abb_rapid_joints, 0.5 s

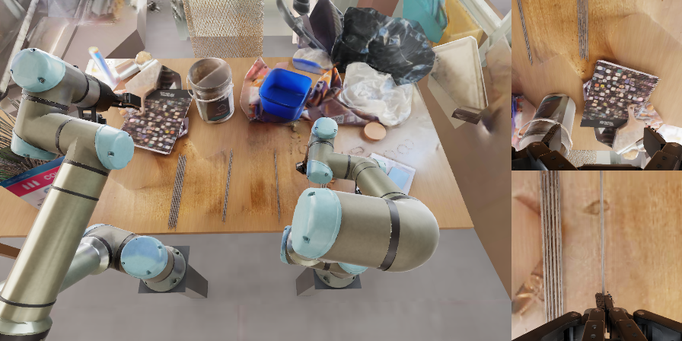R joints 78 -99 142 -133 -91 -10, 340 -244 47, 0 0 -100, 3 100 0, 3. L joints 72 -127 111 -105 -83 -15, 378 355 423, 50 -3 -87, 1 100 -3, 88. Camera -174 -16 1038, 48 -1 -88, -2 -100 0
T_ROB_R: MoveAbsJ [77.9,-98.9,141.8,-133.5,-90.9,-9.5], vmax, fine, tool0;
T_ROB_R: g_MoveTo 3.0;
T_ROB_L: MoveAbsJ [71.8,-126.6,111.3,-104.5,-83.3,-15.4], vmax, fine, tool0;
T_ROB_L: g_MoveTo 87.6;

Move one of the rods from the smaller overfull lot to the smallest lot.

T_ROB_R: MoveAbsJ [97.7,-92.9,139.3,-136.8,-90.9,8.8], vmax, fine, tool0;
T_ROB_R: g_MoveTo 0.0;
